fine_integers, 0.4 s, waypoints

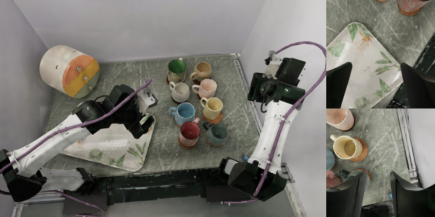R 256 -422 283, 68 -16 -72, -24 -97 -1, 39. L 197 38 234, 34 -55 -76, -87 -49 -2, 82. Camera -140 -40 909, 50 -2 -87, -7 -100 -2
25597,-42181,28350,28172,-3396,11389,3865,19653,3829,23357,23059,-13555,8689,8207

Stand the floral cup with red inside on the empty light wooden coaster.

25599,-42166,28364,28172,-3392,11395,3872,20892,7857,24788,23485,-11902,9804,9057
